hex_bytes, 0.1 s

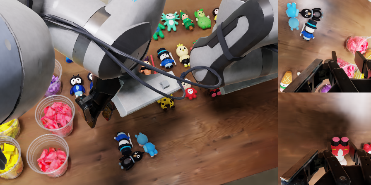R 197 843 489, -1 100 -3, -93 -2 -36, 37. L -85 708 337, -27 94 -23, -73 -35 -59, 38. Camera 864, 0 87 49, 100 0 0

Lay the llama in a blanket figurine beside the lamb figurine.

7FA7FE8038118047EEFFF800800800800800800901
